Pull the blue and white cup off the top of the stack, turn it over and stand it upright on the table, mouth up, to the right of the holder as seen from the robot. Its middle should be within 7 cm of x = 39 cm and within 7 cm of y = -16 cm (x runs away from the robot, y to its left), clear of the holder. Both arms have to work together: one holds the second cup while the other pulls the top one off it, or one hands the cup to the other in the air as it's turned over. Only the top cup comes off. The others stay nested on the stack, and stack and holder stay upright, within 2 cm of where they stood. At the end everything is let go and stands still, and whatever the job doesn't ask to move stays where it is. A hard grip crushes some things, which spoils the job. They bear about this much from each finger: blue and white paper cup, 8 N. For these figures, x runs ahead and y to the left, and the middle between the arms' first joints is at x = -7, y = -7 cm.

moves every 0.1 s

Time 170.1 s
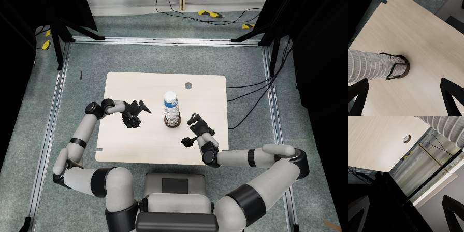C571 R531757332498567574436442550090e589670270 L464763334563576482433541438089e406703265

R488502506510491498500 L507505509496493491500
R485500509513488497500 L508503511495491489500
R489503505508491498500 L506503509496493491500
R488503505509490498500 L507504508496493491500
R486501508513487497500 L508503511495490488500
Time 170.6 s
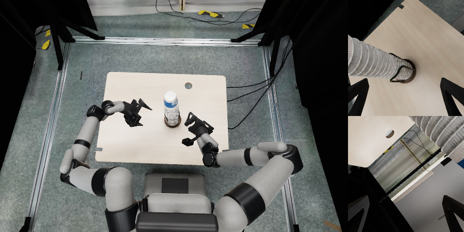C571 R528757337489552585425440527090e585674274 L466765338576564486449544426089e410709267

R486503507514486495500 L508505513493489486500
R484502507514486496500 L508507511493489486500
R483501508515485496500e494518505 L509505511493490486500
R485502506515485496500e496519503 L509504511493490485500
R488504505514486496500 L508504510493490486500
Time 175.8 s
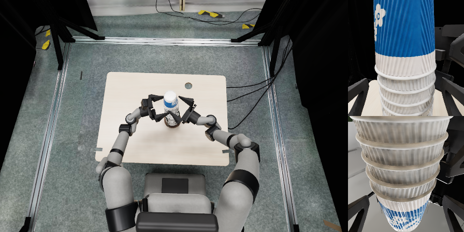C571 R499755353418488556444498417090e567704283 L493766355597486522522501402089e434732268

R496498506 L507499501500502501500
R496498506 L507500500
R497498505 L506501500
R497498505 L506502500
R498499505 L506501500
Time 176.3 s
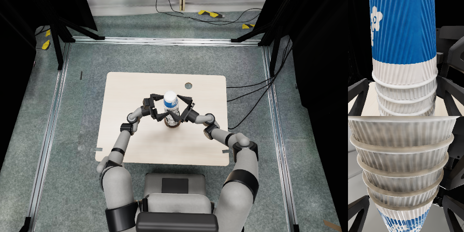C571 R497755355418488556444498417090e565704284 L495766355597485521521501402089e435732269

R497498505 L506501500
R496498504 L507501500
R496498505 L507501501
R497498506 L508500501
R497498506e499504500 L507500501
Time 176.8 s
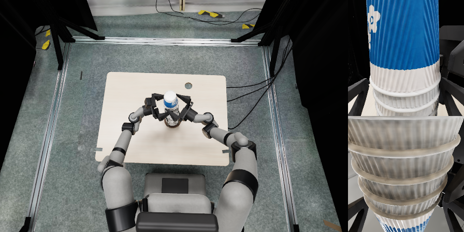C571 R496754356418488556444498417090e564704284 L497766356597485521521501402089e436732269

R497499505e499504499 L506501500
R497500502 L507501500
R497500501 L506501500
R499499502 L505501500
R499499502 L503501500
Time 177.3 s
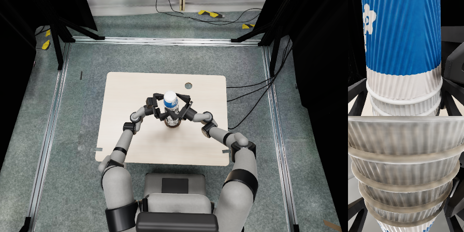C571 R495755357418488556444498417090e564705284 L499765356597485521521501402089e437732269

R498498502 L502501500
R498498502 L502501499
R499499501 L502502499
L501502499
hold
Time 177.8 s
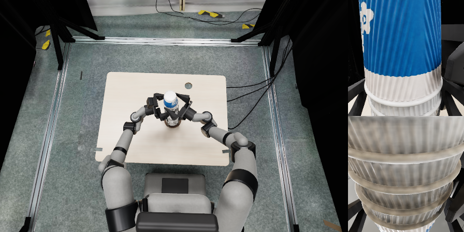C571 R494754357418488556444498417090e564705284 L499766356597486520521501402089e437732269

hold
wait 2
R500500501500500500482 L500501500500501500487
R500500500500500500482 L500500500500501500487
R500500500500500500492 L501499500500501500493
hold
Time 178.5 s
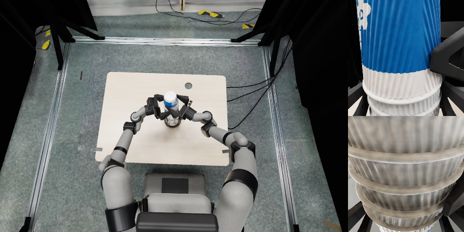C571 R494754357418488556444499417073e564705284 L500766356597487520520501402078e437732270

hold
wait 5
R500500500500500500506
R500500500500500500506
hold
hold
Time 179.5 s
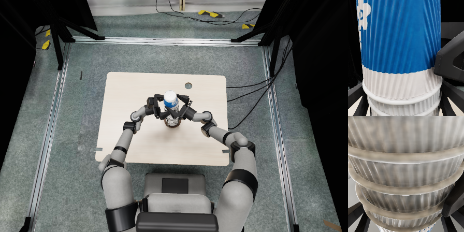C571 R494754357418488556444499417078e564705284 L500766356597487519519501402078e437732270

hold
hold
hold
hold
hold
hold
R500500500500500500493
R500500500500500500493
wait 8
R500495500
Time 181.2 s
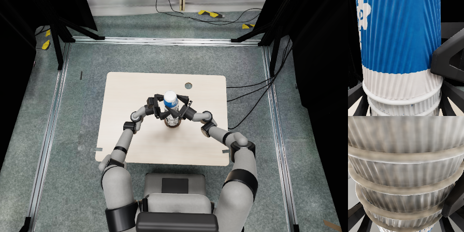C571 R494754357418488556444499417073e564704284 L500766356597487519519501402078e437732270

R500490500
R498474500
R499463500
R501453501
R503451502
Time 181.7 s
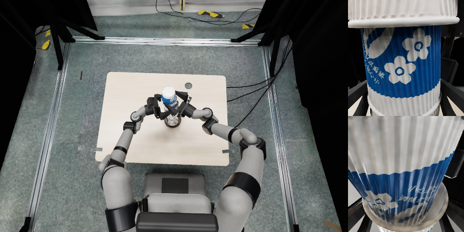C571 R493741357417487555445498417073e569695285 L500766356597487519519501402078e437732270

R505462503
R504473503
R503490501
R501498498
R502502499
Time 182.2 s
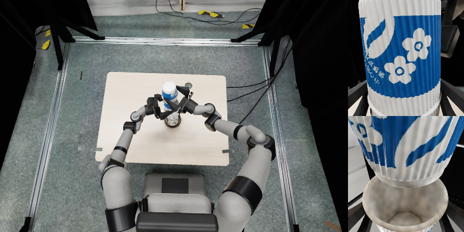C571 R493729357418487555445499417073e574685284 L500766356597487519519501402078e437732270

R501502499
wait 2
R507498498494501503500
R513496496489502506500
R521494493485502509500
R526493493484503510500
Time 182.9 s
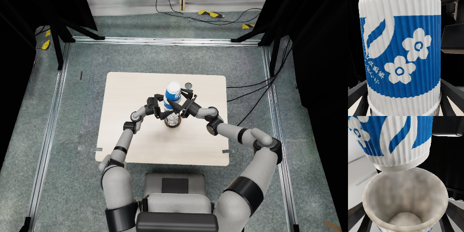C571 R498730355420489559443483420073e578684282 L500766356597487519519501402078e437732270

R528495493484503510500
R528498493483503510500
R528505492483503511500
R529515488483503511500e538552451
R529530485480503511500
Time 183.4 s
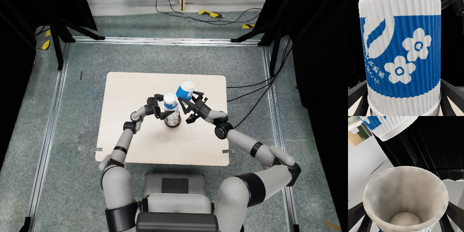C571 R510726353425490565447451431073e594694266 L500766356597487519519501402078e437732270

R525533484480503511500
R520530486481503512500
R517527488482503513500
R514526490483503514500e496538466
R512528489483503514500
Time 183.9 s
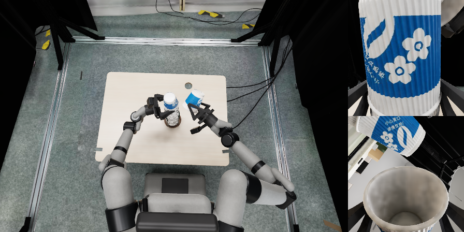C571 R521741348431497572458420456073e597715247 L500766356597487519519501402078e437732270

R511527491483503514500
R508522493485503514500
R509520497486504514500e489522482
R508522497486504515500e488521484
R507525496485504515500
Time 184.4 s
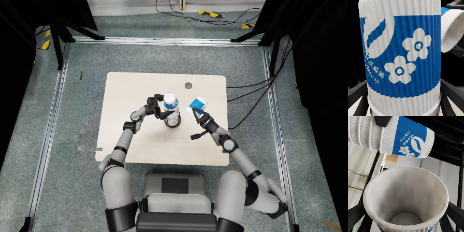C571 R525751344434498575477405478073e593724238 L500766356597487519519501402078e437732270

R508528497484504515500
R510525500485504514500e485519487
R509523500486504514500e482522485
R506526499486505515500
R505529497485505515500
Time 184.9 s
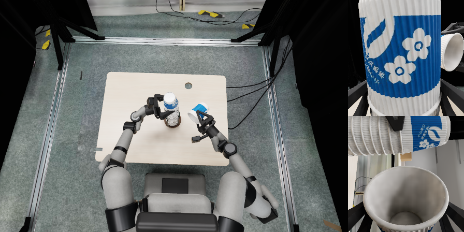C571 R528763343438501579503400504073e587732233 L500766356597487519519501402078e437732270

R506527499485505515500
R504525499486504516500e478519489
R503527499486504516500e473522488
R504528499486505516500
R504527499486505516500
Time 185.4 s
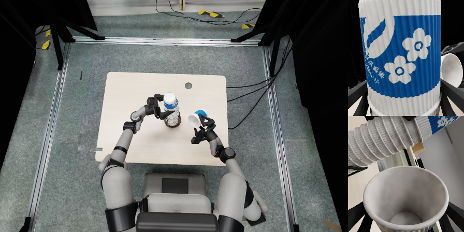C571 R530778341443505582534410529073e578739230 L500766356597487519519501402078e437732270

R505525501487505515500e477514495
R503525500487504516500e474515495
R503526500487505517500
R502528499487505516500
R503526500487505516500
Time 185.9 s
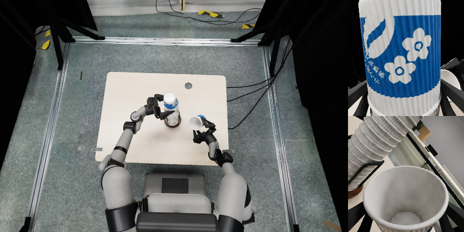C571 R532791340447508585559432543073e569744230 L500766356597487519519501402078e437732270

R501524502488504517500e482508505
R499524502488504517500e482507507
R500524502488505517500
R502523502488505516500
R500522503488504516500
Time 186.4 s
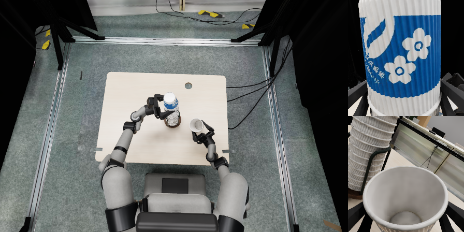C571 R532803340450511586578462550073e563746234 L500766356597487519519501402078e437732270

R499521502488504517500
R498521502489504517500
R497519501490504516500
R498512502493502510500
R499509503495502508500
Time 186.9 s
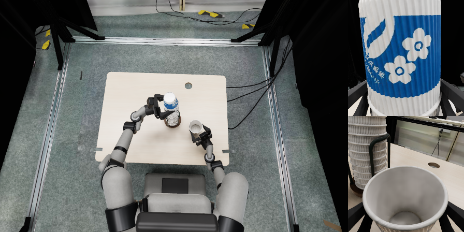C571 R531812339451513586586491550073e558747238 L500766356597487519519501402078e437732270

R501510503495502507500
R500511502495502507500
R500508502497502506500
R501506503499502503500
R500505503
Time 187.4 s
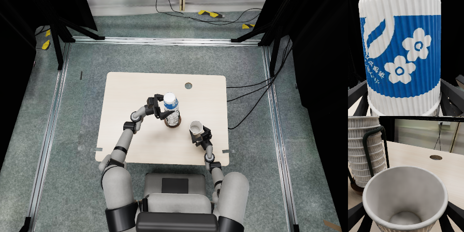C571 R531817339452513587587501549073e554747243 L500766356597487519519501402078e437732270

R500505503
R499505502
R498505502
R498503502
R499503502
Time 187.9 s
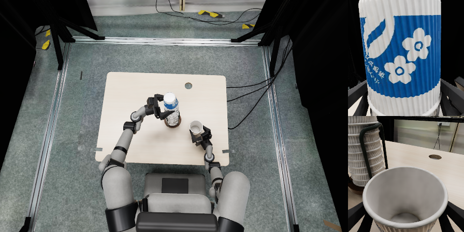C571 R531818340452512587588501548073e552747248 L500766356597487519519501402078e437732270

R499503500
R499503500
R499502499
R500502499
R500502500
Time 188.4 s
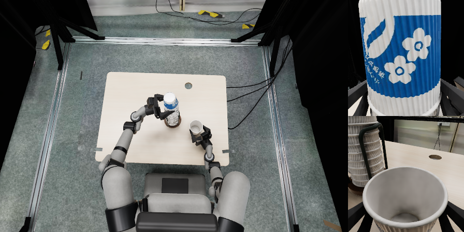C571 R531818341452512587587501548073e551747248 L500766356597487519519501402078e437732270

R499502499
hold
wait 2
R500501499499500500518 L499499500500500500512
R500500499499500500518 L499499500500500500512
R501493497501500500511 L496495499500500500509
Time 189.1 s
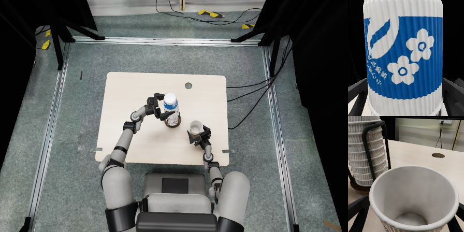C571 R529819340451513586587502549089e551747247 L500766356597487519519501402088e437732270

R508491495 L493492498
R511483484 L482483496
R514476474 L475478493
R518470465 L465470492
R520469462 L462467491
